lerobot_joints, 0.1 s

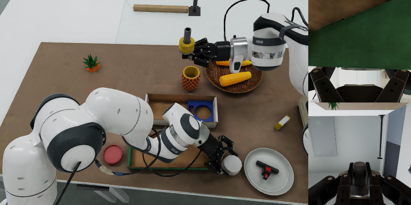R joints 5 26 5 -96 88 100 59, 628 -4 285, -5 100 -8, -100 -5 1, 25. L joints -20 33 -38 -118 -74 143 -47, 280 -210 28, -40 -75 -53, 88 -47 -1, 88. Camera -4 16 949, 52 10 -85, 10 -99 -6
{"right_j1.pos": 5.4, "right_j2.pos": 25.6, "right_j3.pos": 5.1, "right_j4.pos": -96.5, "right_j5.pos": 88.1, "right_j6.pos": 99.7, "right_j7.pos": 59.2, "right_grip.pos": 29, "left_j1.pos": -20.3, "left_j2.pos": 32.9, "left_j3.pos": -37.5, "left_j4.pos": -117.6, "left_j5.pos": -73.9, "left_j6.pos": 143.0, "left_j7.pos": -47.5, "left_grip.pos": 100}

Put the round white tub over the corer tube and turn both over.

{"right_j1.pos": 5.4, "right_j2.pos": 25.6, "right_j3.pos": 5.1, "right_j4.pos": -96.5, "right_j5.pos": 88.1, "right_j6.pos": 99.7, "right_j7.pos": 59.2, "right_grip.pos": 0, "left_j1.pos": -20.7, "left_j2.pos": 34.0, "left_j3.pos": -37.6, "left_j4.pos": -116.7, "left_j5.pos": -74.1, "left_j6.pos": 144.0, "left_j7.pos": -46.7, "left_grip.pos": 99}
